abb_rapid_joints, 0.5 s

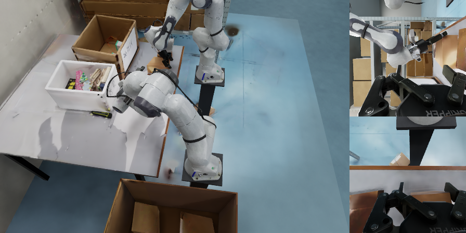R joints 67 4 -69 -154 1 127 -4, 272 -409 64, -48 -3 -87, 0 100 -3, 88. L joints -6 29 -25 -120 -95 107 58, 407 -125 235, -26 -97 0, 0 -1 -100, 88. Camera 59 884 1256, 8 -55 -83, -99 -14 0
T_ROB_R: MoveAbsJ [67.3,4.0,-69.2,-154.1,1.3,126.9,-4.3], vmax, fine, tool0;
T_ROB_R: g_MoveTo 87.7;
T_ROB_L: MoveAbsJ [-6.2,29.3,-25.1,-120.0,-95.1,107.5,58.2], vmax, fine, tool0;
T_ROB_L: g_MoveTo 88.0;

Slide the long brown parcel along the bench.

T_ROB_R: MoveAbsJ [50.1,-27.6,-59.2,-151.7,-23.7,107.2,12.7], vmax, fine, tool0;
T_ROB_R: g_MoveTo 88.4;
T_ROB_L: g_MoveTo 88.4;
